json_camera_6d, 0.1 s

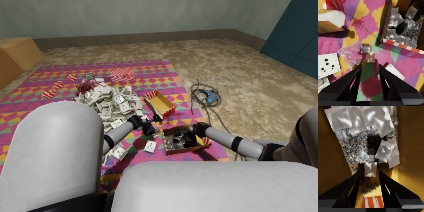R 190 242 779, -13 69 71, 2 -71 70, 45. L -49 174 783, 39 48 78, 46 63 -62, 42. Base. Camera 765, -1 -70 -72
{"right": {"position": [0.190, 0.242, 0.779], "rotation": [-0.991, -0.108, -0.081, 0.020, -0.711, 0.703], "gripper": 0.045}, "left": {"position": [-0.049, 0.174, 0.783], "rotation": [0.797, -0.603, -0.028, 0.459, 0.635, -0.622], "gripper": 0.042}, "base": [0.000, 0.000, 0.000]}

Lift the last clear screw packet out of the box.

{"right": {"position": [0.190, 0.246, 0.782], "rotation": [-0.991, -0.108, -0.081, 0.020, -0.711, 0.703], "gripper": 0.045}, "left": {"position": [-0.049, 0.174, 0.783], "rotation": [0.797, -0.603, -0.028, 0.459, 0.635, -0.622], "gripper": 0.043}, "base": [0.000, 0.000, 0.000]}
